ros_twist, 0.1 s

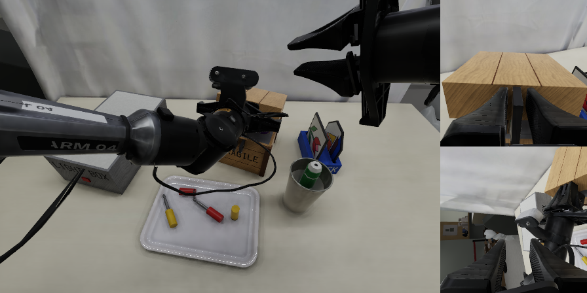R 271 -120 383, 68 63 -38, -15 -39 -91, 25. L 404 -76 209, 87 -32 -37, -34 -94 1, 20. Camera 20 -22 492, 68 0 -73, 2 -100 1

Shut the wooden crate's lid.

right_twist: {linear: {x: 0.000, y: 0.000, z: 0.000}, angular: {x: 0.00, y: 0.00, z: 0.00}}
right_gripper: {position: 0.026}
left_twist: {linear: {x: -0.002, y: 0.003, z: 0.008}, angular: {x: 0.01, y: 0.01, z: -0.03}}
left_gripper: {position: 0.020}
